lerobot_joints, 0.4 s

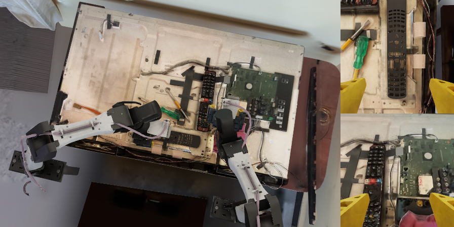R joints 28 84 46 -9 17 16, 360 -261 124, 72 6 -69, 9 -100 1, 79. L joints -57 117 97 -50 13 28, 224 -17 119, 0 -40 -92, -100 -3 2, 84. Camera 57 -118 1471, 18 4 -98, 22 -98 0
{"right_j1.pos": 27.8, "right_j2.pos": 83.6, "right_j3.pos": 45.8, "right_j4.pos": -8.6, "right_j5.pos": 16.9, "right_j6.pos": 16.0, "right_grip.pos": 84, "left_j1.pos": -57.3, "left_j2.pos": 116.6, "left_j3.pos": 96.6, "left_j4.pos": -49.7, "left_j5.pos": 13.0, "left_j6.pos": 28.5, "left_grip.pos": 89}

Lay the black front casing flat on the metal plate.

{"done": true}
